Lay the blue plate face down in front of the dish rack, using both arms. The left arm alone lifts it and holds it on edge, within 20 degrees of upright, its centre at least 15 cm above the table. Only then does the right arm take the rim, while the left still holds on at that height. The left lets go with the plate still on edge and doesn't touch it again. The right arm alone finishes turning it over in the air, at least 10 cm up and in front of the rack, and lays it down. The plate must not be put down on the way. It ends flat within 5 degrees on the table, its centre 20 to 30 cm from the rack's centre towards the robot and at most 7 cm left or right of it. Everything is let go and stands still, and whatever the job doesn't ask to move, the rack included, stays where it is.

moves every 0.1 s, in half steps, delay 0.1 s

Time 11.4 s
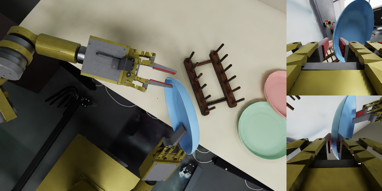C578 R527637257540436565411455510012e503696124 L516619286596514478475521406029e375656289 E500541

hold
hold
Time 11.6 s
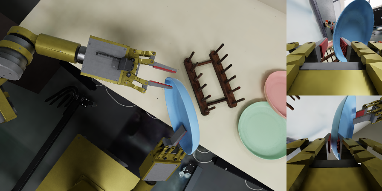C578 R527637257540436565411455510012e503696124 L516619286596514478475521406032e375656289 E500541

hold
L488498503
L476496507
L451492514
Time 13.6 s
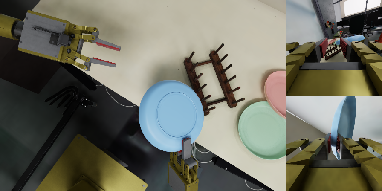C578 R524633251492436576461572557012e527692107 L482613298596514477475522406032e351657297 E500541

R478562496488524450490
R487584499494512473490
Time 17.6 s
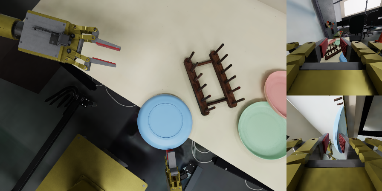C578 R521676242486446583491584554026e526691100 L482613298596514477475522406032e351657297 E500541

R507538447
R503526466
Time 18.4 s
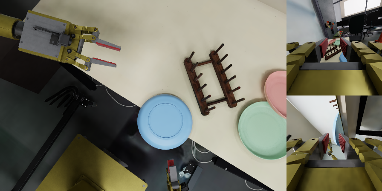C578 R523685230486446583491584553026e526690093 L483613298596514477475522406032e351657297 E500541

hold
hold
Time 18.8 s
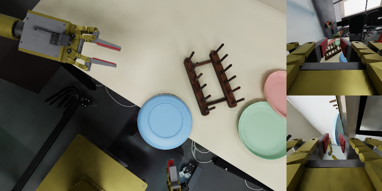C578 R523685230486446583491584553026e526690093 L483613298596514477475522406032e351657297 E500541

hold
hold
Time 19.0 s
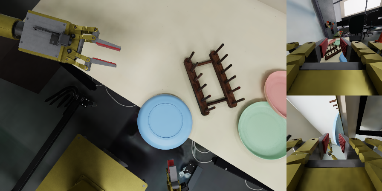C578 R523685230486446583491584553026e526690093 L483613298596514477475522406032e351657297 E500541

hold
hold
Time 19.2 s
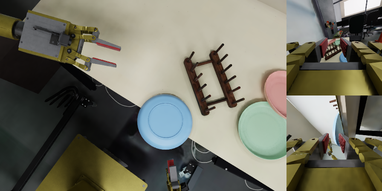C578 R523685230486446583491584553026e526690093 L483613298596514477475522406032e351657297 E500541

done
